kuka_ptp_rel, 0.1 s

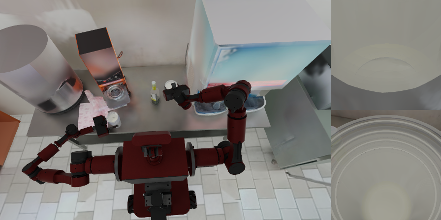R joints 56 97 -38 -108 66 45 119, 506 -128 329, 82 21 -53, 25 -97 0, 83. L joints 67 26 -42 -108 -150 31 97, 368 313 101, 35 -92 -17, -93 -36 -1, 71. Camera -167 -42 1278, 46 -3 -89, -7 -100 0

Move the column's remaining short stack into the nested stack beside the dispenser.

R: PTP_REL {A1 -0.46, A2 -0.88, A3 -1.57, A4 0.80, A5 0.74, A6 0.60, A7 -0.08}
R: GRIP(72.2)
L: PTP_REL {A1 2.56, A2 -1.13, A3 -3.00, A4 2.90, A5 -2.38, A6 3.13, A7 2.32}
L: GRIP(64.4)
